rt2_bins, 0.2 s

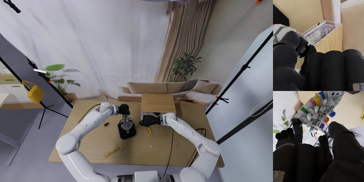R 450 -24 311, 2 55 -83, -12 -83 -55, 17, tips 5 -132 204, 13 -151 195, -20 -127 106, -7 -125 94, 13 -116 90. L 565 125 319, 34 9 -94, 30 -96 1, 28, tips -18 133 207, 1 167 201, -19 130 105, -5 128 94, 12 123 87. Camera -52 61 1270, 67 -4 -74, -5 -100 1

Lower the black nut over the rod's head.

0 128 128 128 128 128 128 205 128 128 128 128 128 128 128 128 128 128 128 128 128 128 128 128 128 129 126 129 148 214 128 128 128 128 128 128 128 128 128 128 128 128 128 128 128
